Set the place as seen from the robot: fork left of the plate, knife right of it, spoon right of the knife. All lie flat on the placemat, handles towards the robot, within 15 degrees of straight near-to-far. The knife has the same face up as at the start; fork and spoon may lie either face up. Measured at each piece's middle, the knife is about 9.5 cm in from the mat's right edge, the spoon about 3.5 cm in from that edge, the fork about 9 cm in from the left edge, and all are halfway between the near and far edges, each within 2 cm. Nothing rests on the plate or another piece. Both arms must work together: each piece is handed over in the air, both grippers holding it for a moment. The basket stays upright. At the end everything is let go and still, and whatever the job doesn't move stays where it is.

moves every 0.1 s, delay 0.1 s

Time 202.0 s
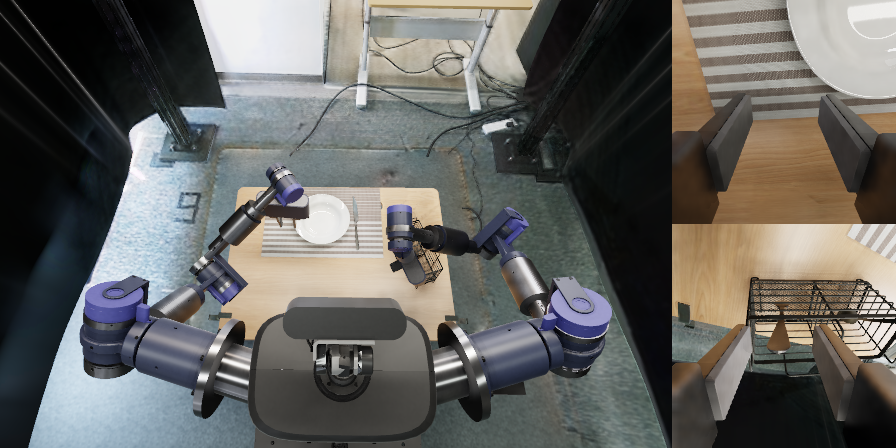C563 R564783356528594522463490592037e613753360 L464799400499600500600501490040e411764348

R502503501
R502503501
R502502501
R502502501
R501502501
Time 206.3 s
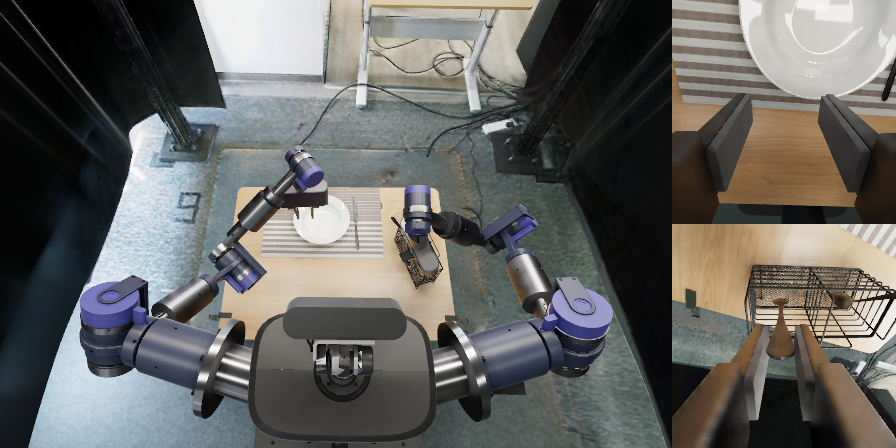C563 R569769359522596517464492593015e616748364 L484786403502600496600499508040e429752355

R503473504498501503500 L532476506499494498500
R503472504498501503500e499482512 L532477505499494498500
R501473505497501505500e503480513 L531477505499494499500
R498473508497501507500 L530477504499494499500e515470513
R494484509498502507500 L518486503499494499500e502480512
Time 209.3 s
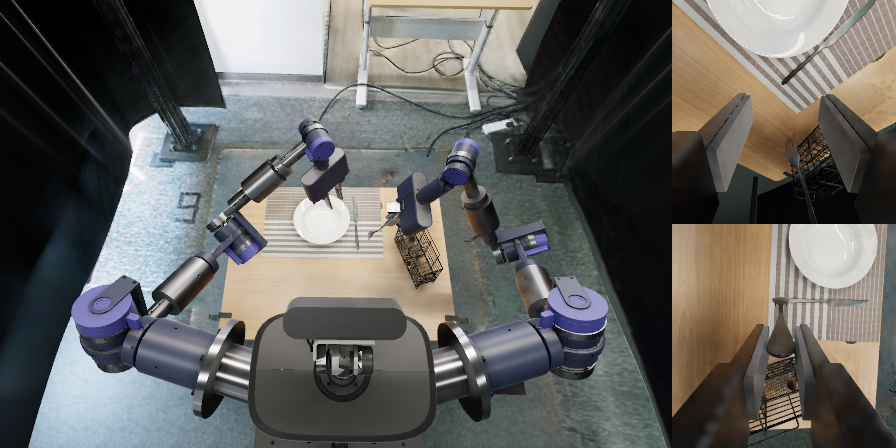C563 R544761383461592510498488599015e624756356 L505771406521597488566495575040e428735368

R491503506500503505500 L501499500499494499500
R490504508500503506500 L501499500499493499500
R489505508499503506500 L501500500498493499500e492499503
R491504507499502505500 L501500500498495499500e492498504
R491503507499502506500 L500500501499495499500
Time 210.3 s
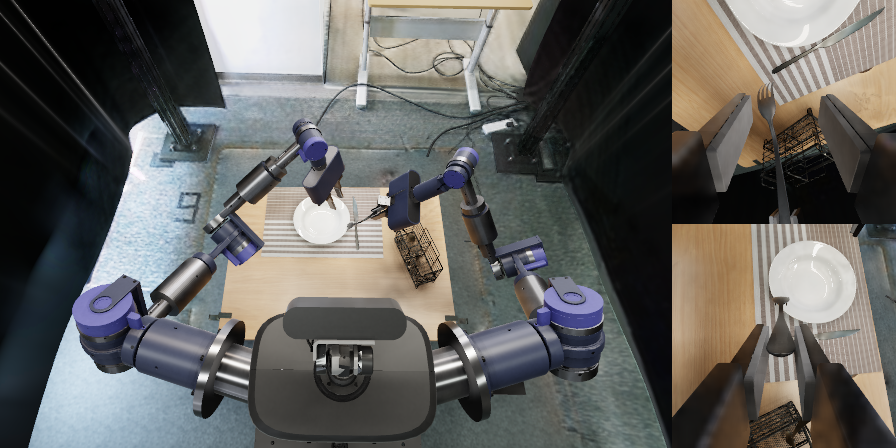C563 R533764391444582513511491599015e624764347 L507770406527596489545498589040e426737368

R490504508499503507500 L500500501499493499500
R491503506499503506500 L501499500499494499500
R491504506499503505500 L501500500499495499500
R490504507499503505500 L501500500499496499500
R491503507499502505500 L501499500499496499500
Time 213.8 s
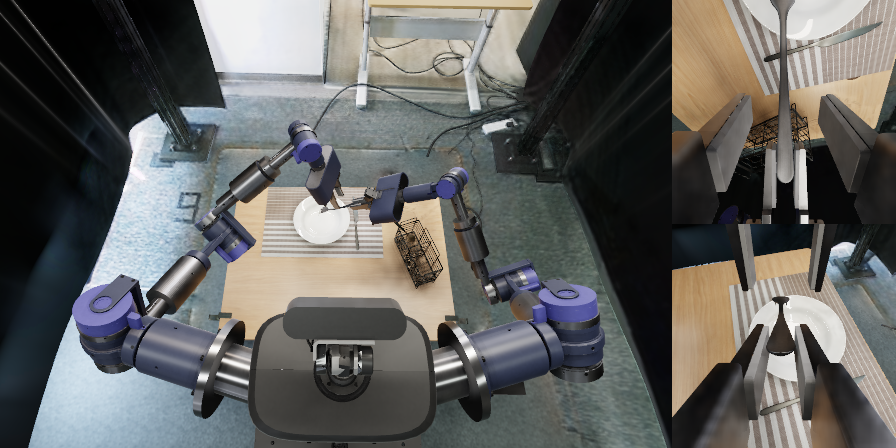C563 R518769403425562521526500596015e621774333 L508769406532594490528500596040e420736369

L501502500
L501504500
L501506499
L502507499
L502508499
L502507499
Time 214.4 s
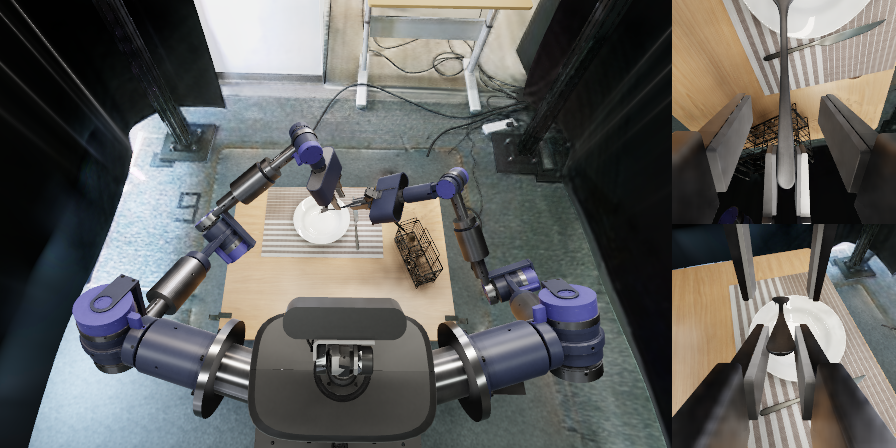C563 R518769403425562521526500596015e621774333 L509771406533594490528500596040e420737369

L501506499
L501506499
L501506499
L501505499
L501504500
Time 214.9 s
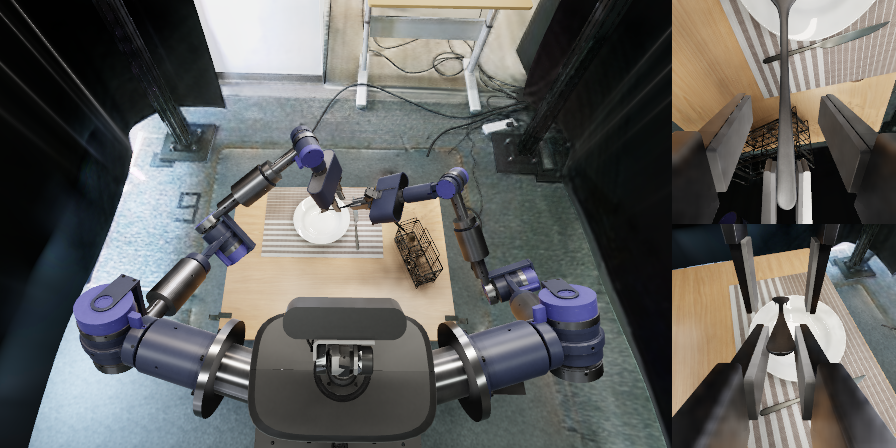C563 R518769403425562521526500596015e621774333 L509774406533594490528500596040e420738368

L501504500
L501504499
L500503499
L500503500
L501503500
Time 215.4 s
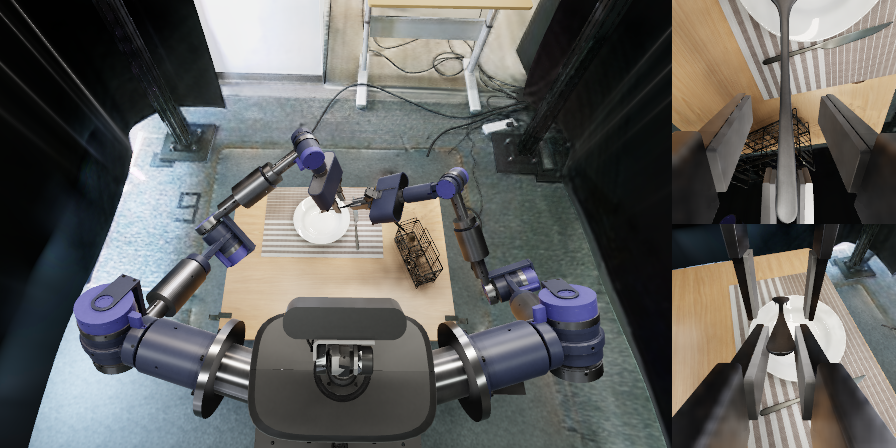C563 R518769403425562521526500596015e621774333 L510776405533594490528500596040e420739368

L501502500
L501502499
L500503499e495499502
L500503500e495499502
L500502500
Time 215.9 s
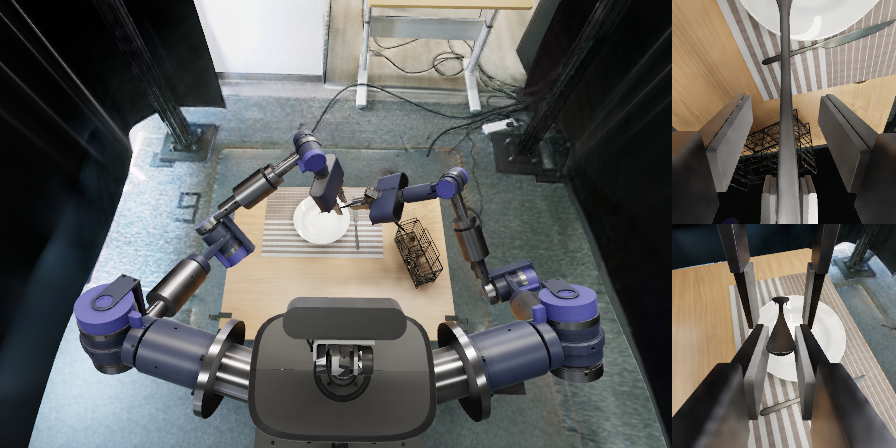C563 R518769403425562521526500596015e621774333 L511778405532594490528500596040e420739368

L501502500
L501503500
L500503499
L500502499
hold
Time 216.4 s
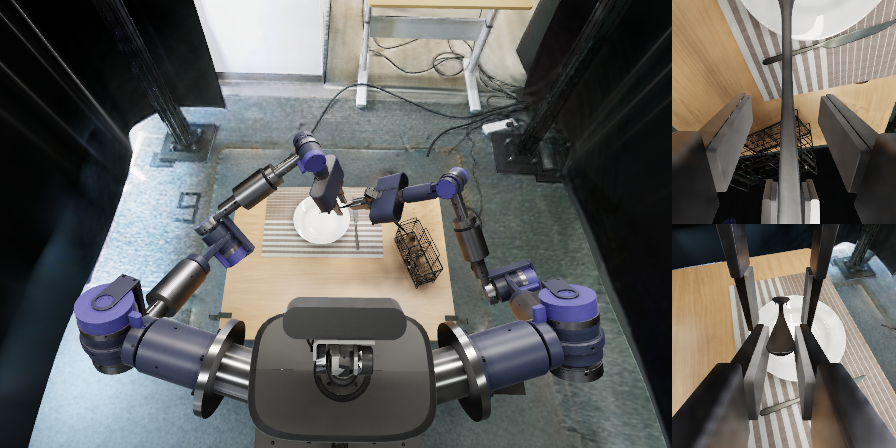C563 R518769403425562521526500596015e621774333 L511778405533594490528500596040e420739368

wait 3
L500500500500499500495
L500500500500499500495
L500500500500500500491
L500500500500500500491
L500500500500500500491
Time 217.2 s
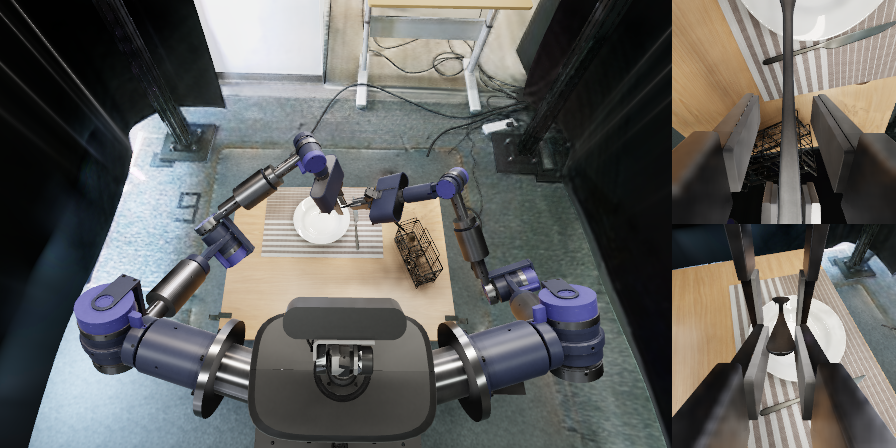C563 R518769403425562521526500596015e621774333 L511779405533594490528500596028e420740367

L500500500500500500491
L500500500500500500491
L500500500500500500491
L500500500500500500492
L500500500500500500493
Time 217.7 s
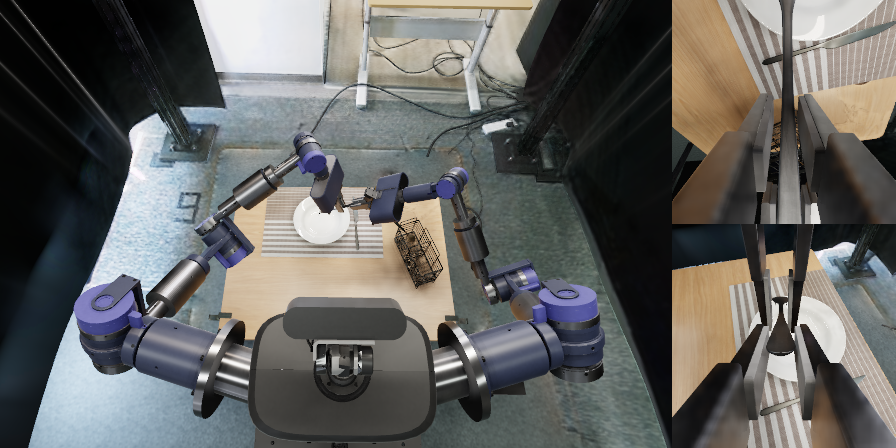C563 R518769403425562521526500596015e621774333 L511779405533594491527500596011e420740367

L500500500500500500495
L500500500500500500495
L500500501500500500495
L500500500500500500495
L500500500500500500506
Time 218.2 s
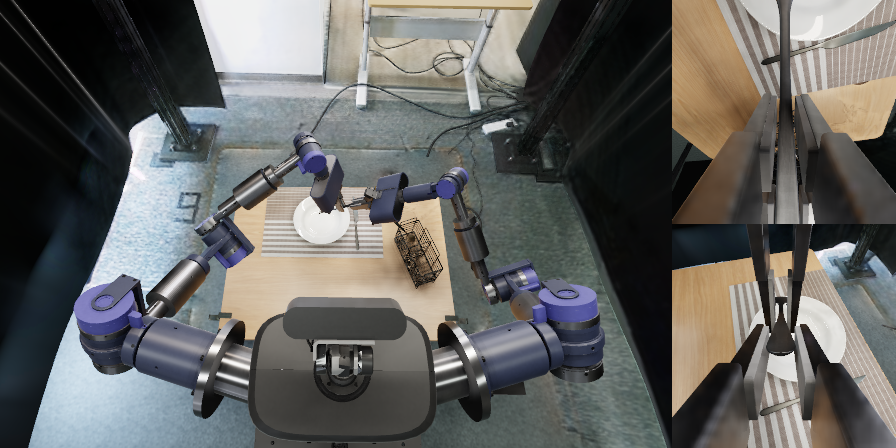C563 R518769403425562521526500596015e621774333 L511779405533594491527500596010e420740367

hold
hold
hold
hold
hold
R500500500500501500525
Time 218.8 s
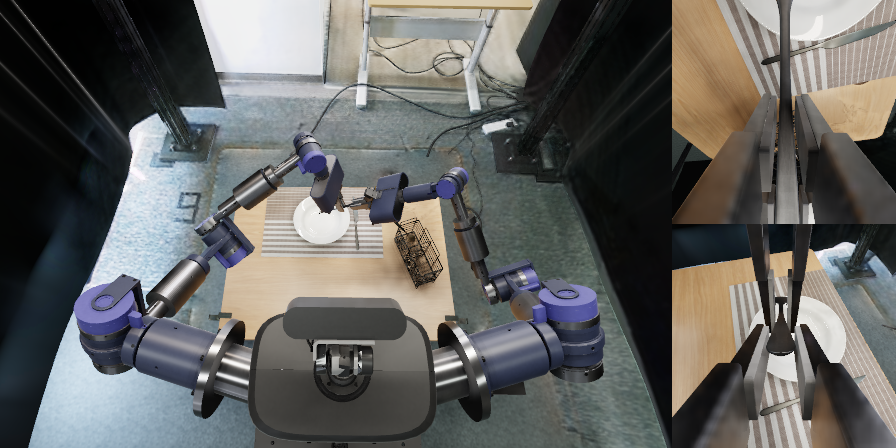C563 R518769403425562521526500596015e621774333 L511779405533594491527500596011e420740367

R500500500500501500525
R500500500500500500509
hold
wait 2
R504496499
R508492498
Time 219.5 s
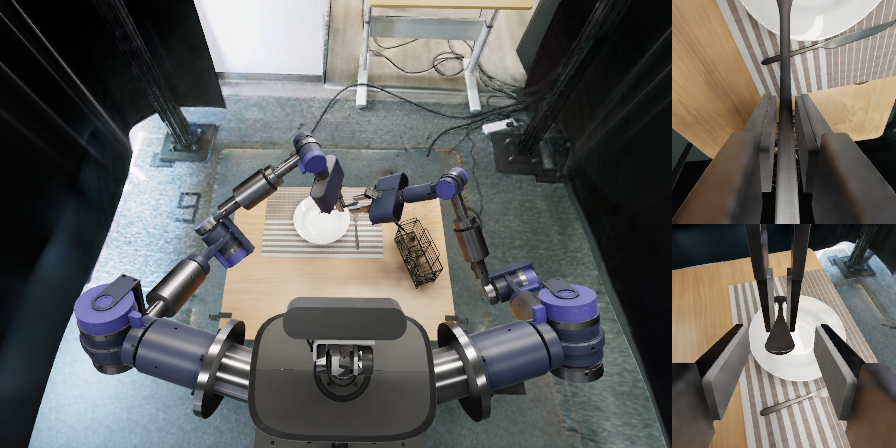C563 R519769403424562521527500596039e621774333 L511779405533594491527500596011e420740367

R509491498
R510491498
R511491497500501499500
R511491497
R508493498500501499500
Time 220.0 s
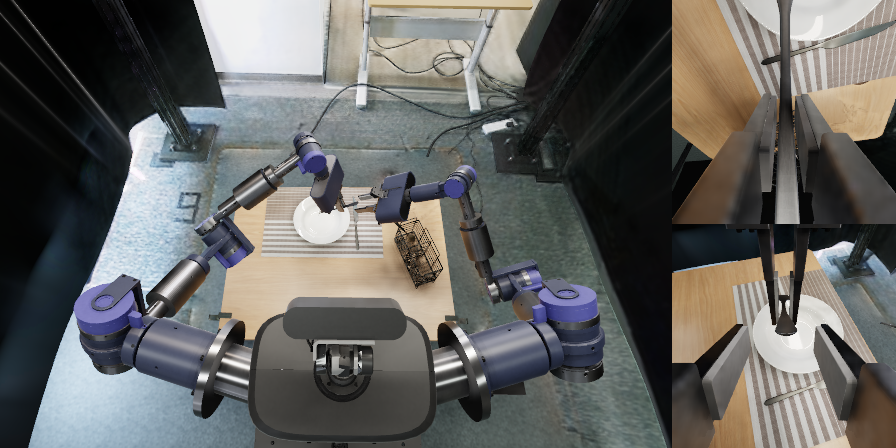C563 R524764401425563521527501596039e623773334 L511779405533594491527500596011e419740367

R509496498500503495500 L498501500501501500500
R511497498499505492500 L495503501502503501500
R512500498499507490500 L492506501502505502500
R513502497499509488500 L490507502503507503500
R512504497499510487500 L489507502503507503500
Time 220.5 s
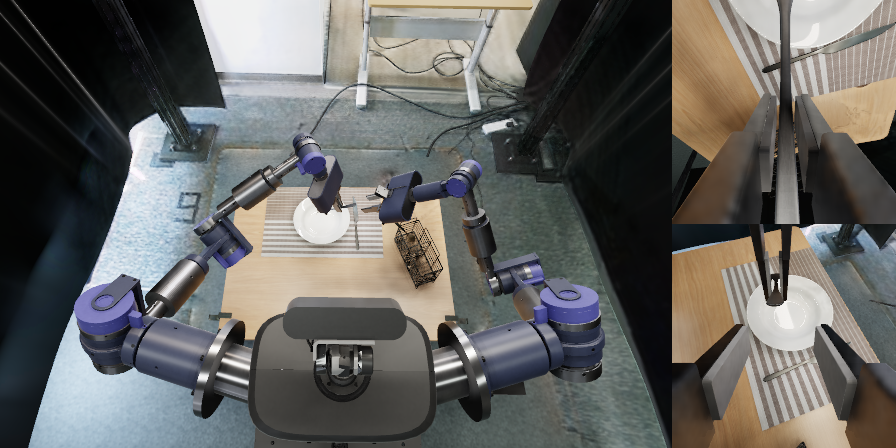C563 R530764399439574527538498592039e622769340 L508781405530595491535498594011e418740368

R511505497499510486500 L489506502503506502500
R511505497499510485500 L489507502504507502500
R510504498498510486500 L489508502504507503500
R510504497498510486500 L489507502503507503500
R511504497499510485500 L490507502503507503500
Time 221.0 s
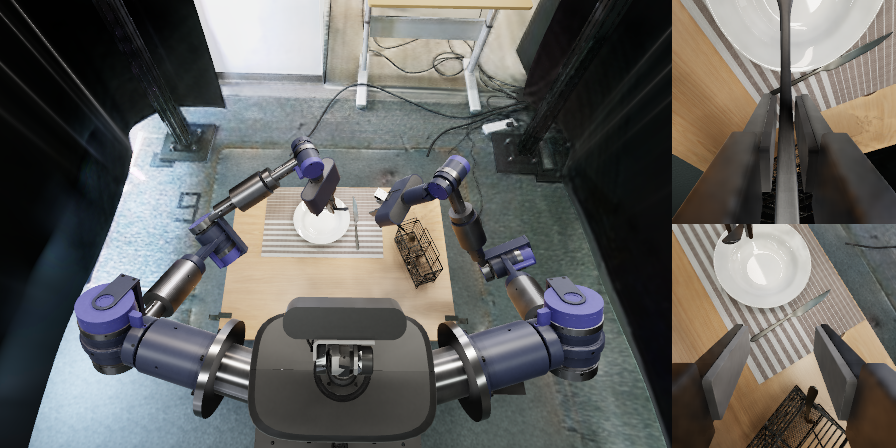C563 R537767398467588534554489583039e615763349 L502784407524597494548493588011e415740368

R511505497499510485500 L490507503504507503500
R510505497498510486500 L489507502504507503500
R510505497498510486500 L489507502503506503500
R511504497498511486500 L489507502503507502500
R511505497498510486500 L489507502504507502500
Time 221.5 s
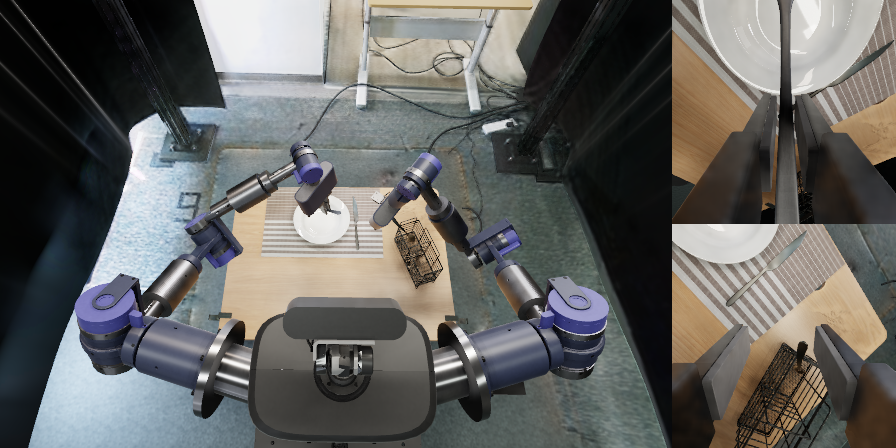C563 R543770396500594533565475572039e604756355 L496788408519598498560490580011e412741368

R510505497499509487500e479495501 L489508502503506503500
R509506497499508489500e483499497 L489508502503507503500
R508507497499506492500 L488507503504508503500
R509507499499506492500 L488508503504508503500
R507506499499505493500 L490507502503506503500
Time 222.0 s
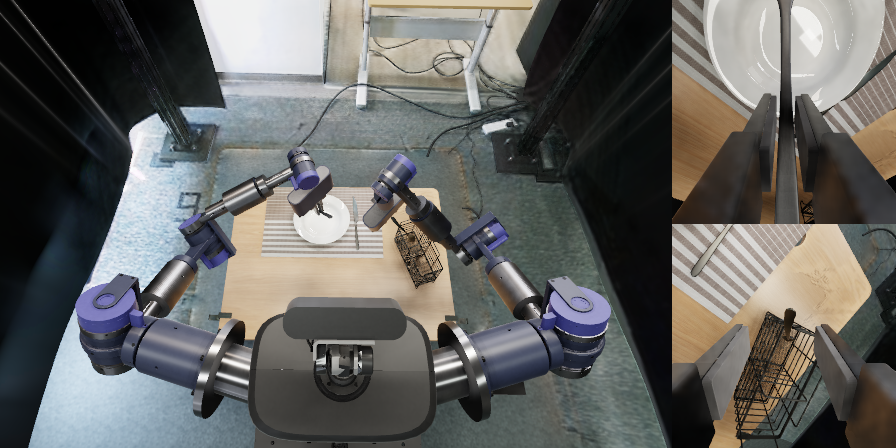C563 R549774395523593529569463563039e597754356 L490792409513599503571489569011e407742368

R505505499499503496500 L490507502503506503500
R505505500500502497500 L489507502504507503500
R505505500500502497500e496506493 L488508502504507503500
R505505500e495507492 L490507502503507502500
R503505499 L490507502503507502500
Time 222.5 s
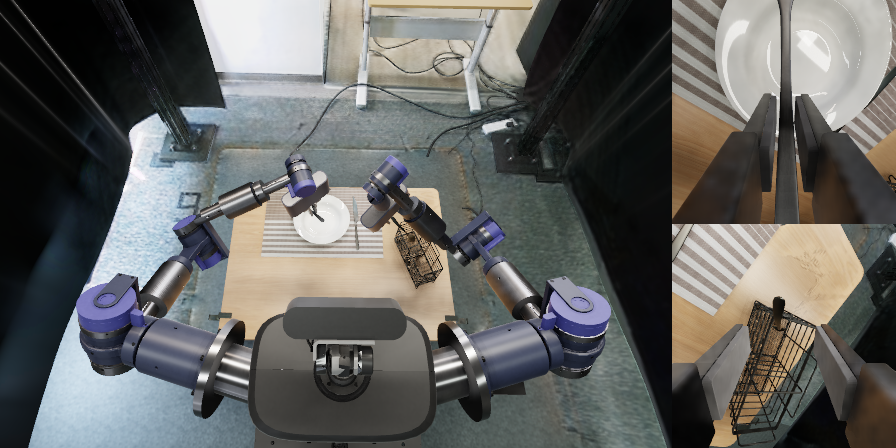C563 R552776395530591527569459560039e595754355 L485796410509599508580488559011e403742368

R503504499 L488508502504507503500
R503504500500501499500 L488508502504507503500
R503504500 L490506502503506502500
R502503500 L490506502503506503500
R502503501 L489508502504508503500e492506495
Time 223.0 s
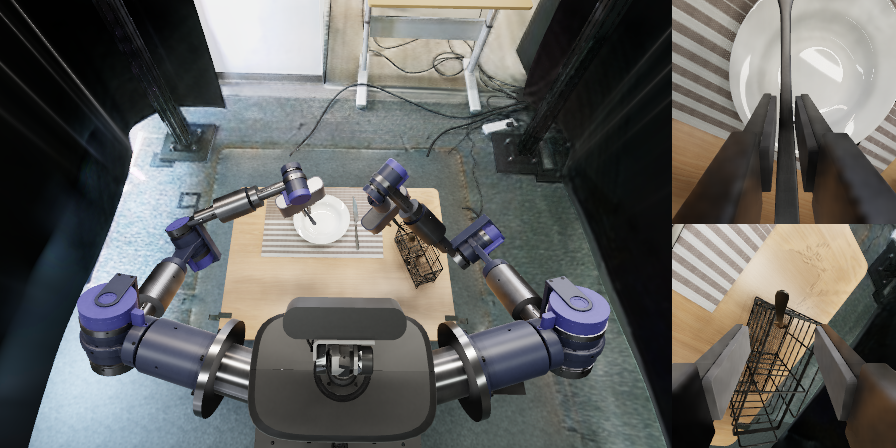C563 R552778394531591527569459560039e595756354 L479799412505599514588489547011e398744367

R502503501e498506494 L488508502504508503500e490507495
R502502500e497506493 L489507502503506502500
R502503499 L490506503503506502500
R501502500 L489508502504507503500
R501502501 L488508502504508503500
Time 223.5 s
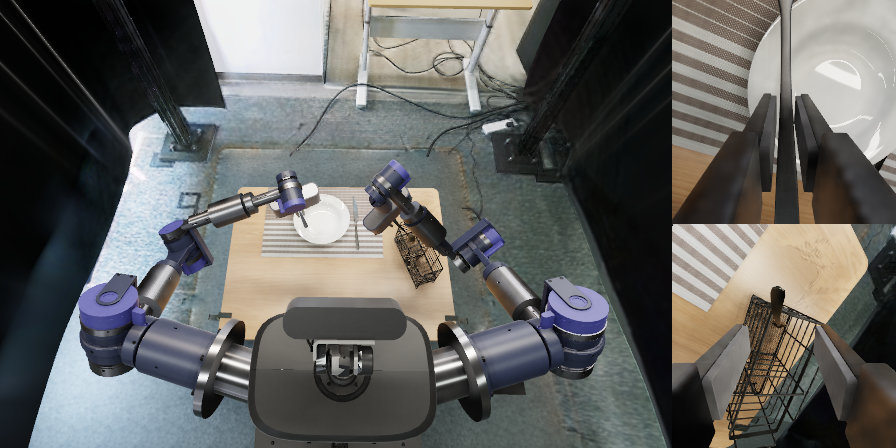C563 R554779394531591527569459559039e596758352 L473803413503598520594490533011e392746365

R501502500 L490507502503506503500
R501502500 L490507502503506503500
R501502500 L489507502504508503500
R501502500 L488507502504508503500
R501501500e497504494 L489507502503506502500
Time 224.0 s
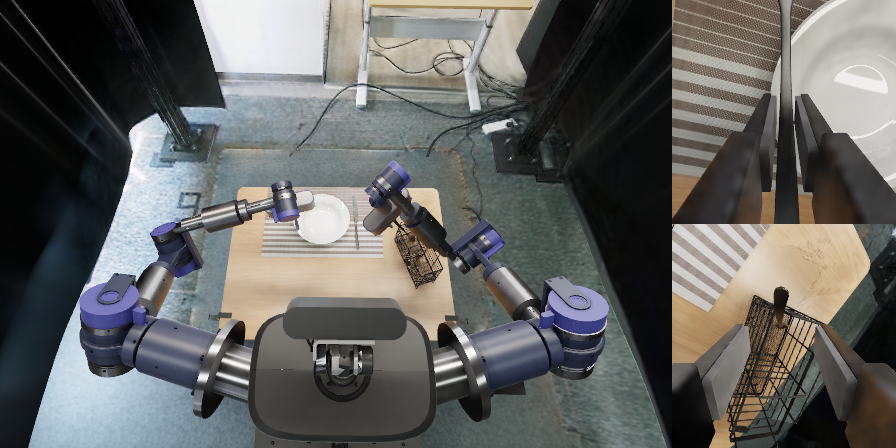C563 R554780394531591527569459559039e596759351 L468807414501596527598494518011e386746364

R501501500e497505494 L490508502503505502500
R501502500 L490509502503507503500
R501502500 L489509502503507503500
L490508502503505502500
L492509501503505502500
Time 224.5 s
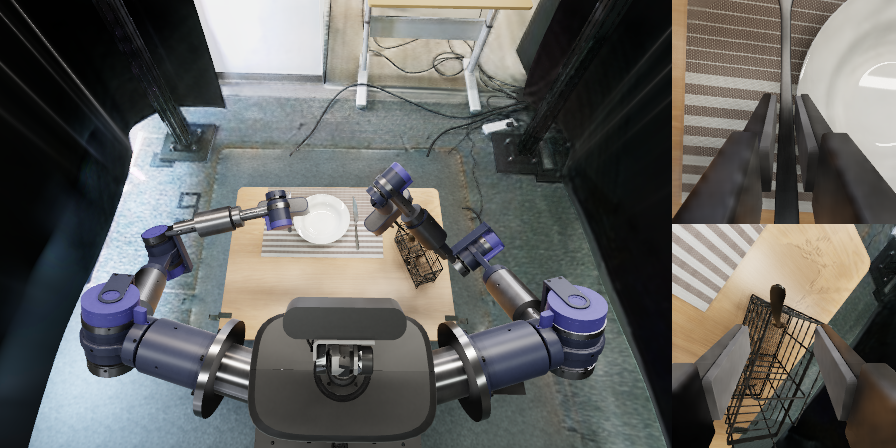C563 R555781395531591527569459559039e596760350 L462811416500595532600497506011e381747362

L493511501502505502500
L493512501502504501500
L494510501502503501500e495507493
L496510500e499507494
Re496503495 L499510500
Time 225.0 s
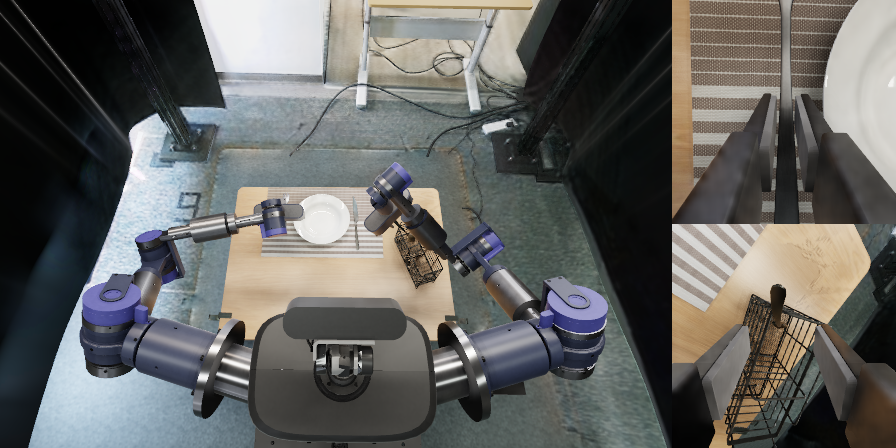C563 R555781395531591527569459559039e596760350 L459817416500593536600500499011e377749360

Re496504494 L499509500500501500500
L499509500
L499508500
L499507500
L499506500501501501500
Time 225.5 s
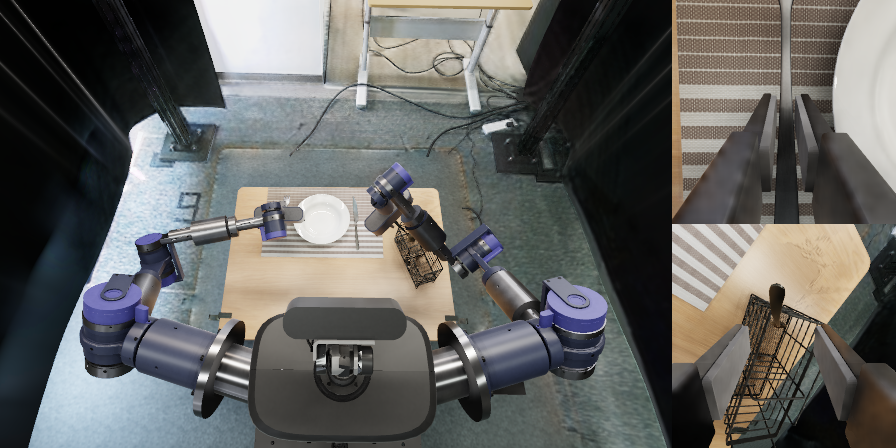C563 R555781395531591527569459559039e595761349 L459821416501593536600500498011e376750358

L500505500
L500505500
L500505500
L499504500
L499503499
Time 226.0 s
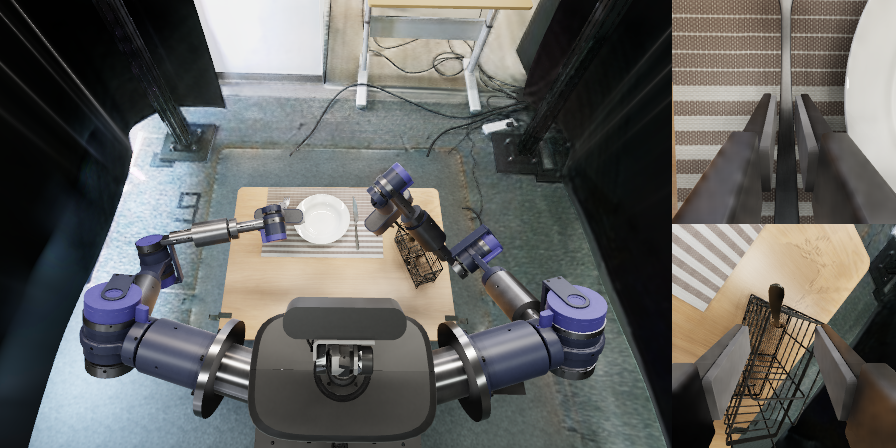C563 R555781395531591527569459559039e595761348 L458823416500593537600500498011e376751358

L500503500
Re496503495 L500503500
Re496503495 L500503500
L500503500
L500503500
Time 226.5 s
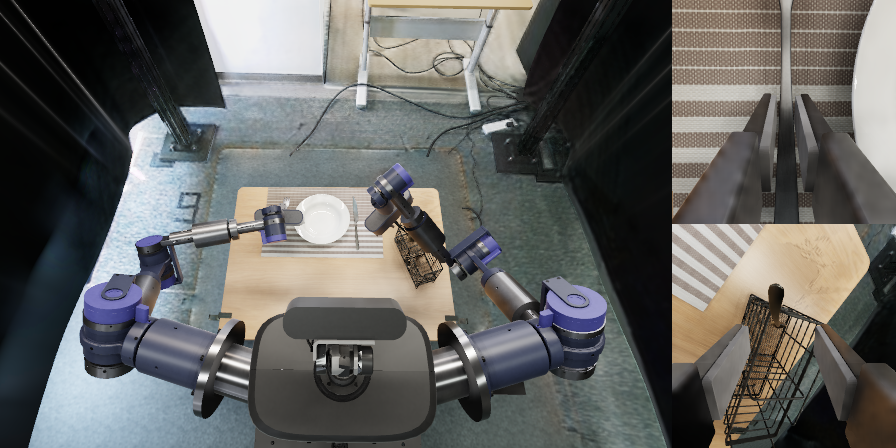C563 R555781395531591527569459559039e594761347 L458825417500593537600501498011e376751357

L500502500
L500502499
L500503500
L500503500
L500502500
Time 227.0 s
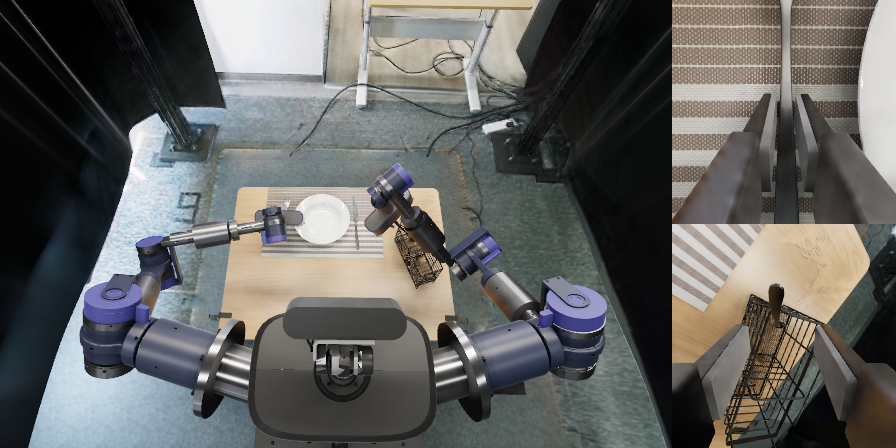C563 R555781395531591527569459559039e594761347 L458826417500593537600501498011e376752357

L500502500
L500503500
Re496503495 L500503500
Re496503495
hold
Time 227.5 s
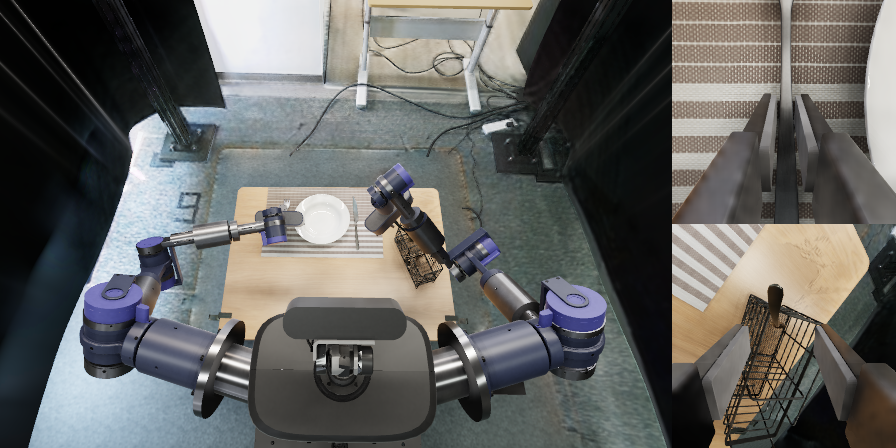C563 R555781395531591527569459559039e593762346 L458827417500593537600501498011e376752357

hold
hold
hold
R500502502 L500500500500500500514
R499505503 L500500500500500500510
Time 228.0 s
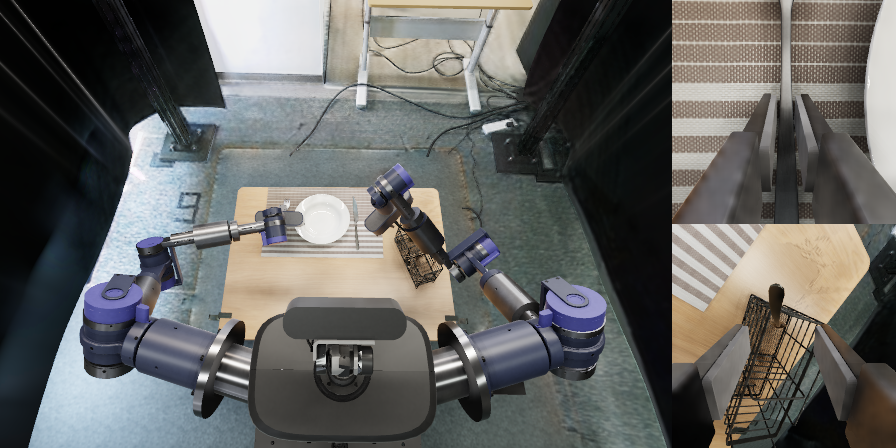C563 R555781395531591527569459559039e593762346 L458827417500593537600501498020e376752357

R499508505 L500497499
R500511506499500500500 L499494499
R500511506 L499494499
R500510505 L499494500
R499510505 L499494500
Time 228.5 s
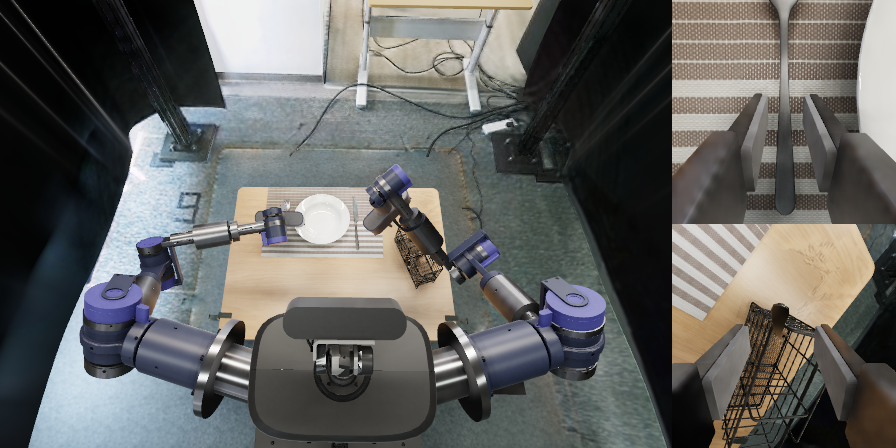C563 R554786398531591527569459560039e593763345 L458826416500593537600501497021e376752357

R500507504 L500496500
R501505502 L500495500
R501505502 L499492499
R501504502 L499492499
R501504501 L499493500
